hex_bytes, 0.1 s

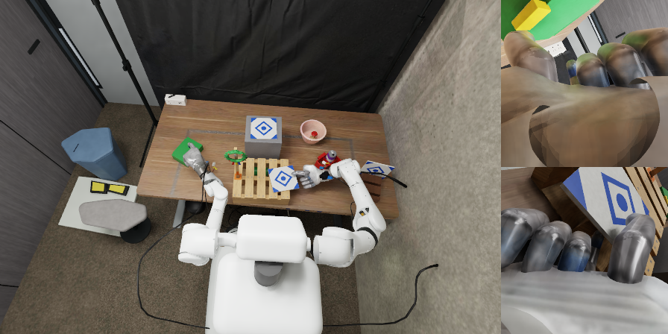R 235 1286 641, -98 0 -18, 0 -100 0, 38, tips -49 -146 219, -52 -204 220, -19 -163 136, 2 -167 131, 22 -172 125. L -314 1279 791, -38 74 56, -65 -64 41, 56, tips -47 131 216, -49 207 218, -11 152 137, 10 155 132, 31 158 127. Camera 1379, 0 88 48, 100 -1 0

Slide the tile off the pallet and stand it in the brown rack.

800800800800800800A25800800800800800800800800800800800800800800800800800800800800800660800800800800800800800800800800800800800800800
